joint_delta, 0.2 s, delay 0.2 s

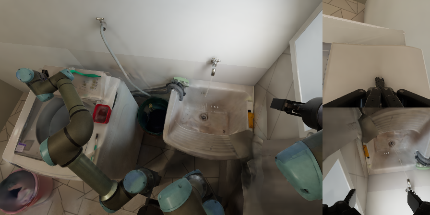R joints 47 -104 51 -58 -71 -39, 387 -264 1038, 46 3 -89, -1 100 3, 87. L joints 146 -48 55 -132 -89 133, 393 1038 609, 31 48 -82, 90 13 41, 0. Camera 98 -8 1525, 34 22 -92, 33 -94 -10

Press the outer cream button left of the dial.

R500500500500500500501 L504487494524496512542
